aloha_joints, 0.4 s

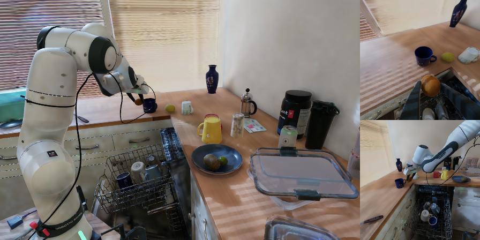R joints -14 18 38 -112 -35 158 77, 677 293 137, 51 19 -84, 29 -96 -4, 46. Camera -174 -577 517, 76 50 -40, 53 -84 -4
[-0.242, 0.322, 0.670, -1.952, -0.609, 2.757, 1.338, 0.59]

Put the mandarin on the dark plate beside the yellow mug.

[-0.355, 0.201, 0.688, -2.106, -0.520, 2.826, 1.295, 0.51]
